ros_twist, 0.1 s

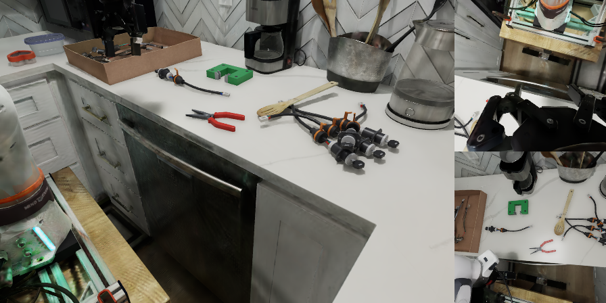R 304 64 184, -23 -24 -94, -28 94 -17, 84. Camera 37 -607 392, 54 61 -58, 75 -67 -2

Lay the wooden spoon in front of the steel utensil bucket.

twist: {linear: {x: 0.098, y: -0.088, z: -0.006}, angular: {x: 0.06, y: -0.08, z: -0.08}}
gripper: {position: 0.084}
